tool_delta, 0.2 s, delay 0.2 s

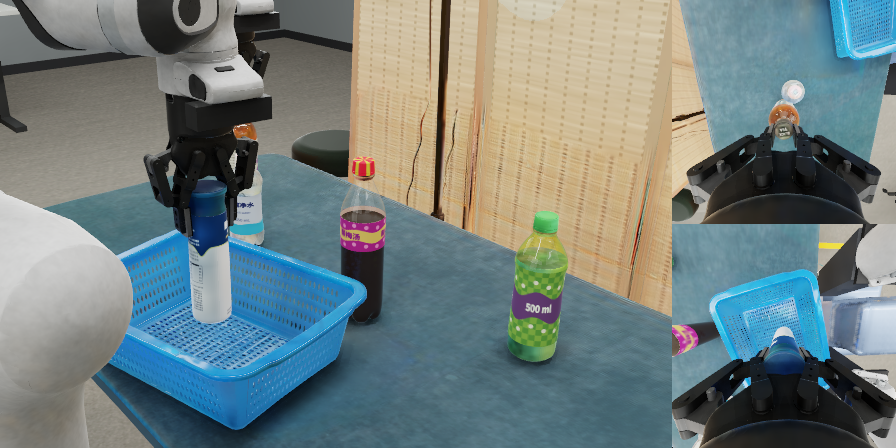R -154 352 827, -2 100 -1, -79 -2 -61, 46. L -173 330 1282, 0 100 -1, -79 0 -61, 28. Camera 569, 0 40 92, 100 0 0

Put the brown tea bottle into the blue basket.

R473530545502499502460 L500500500500499500473
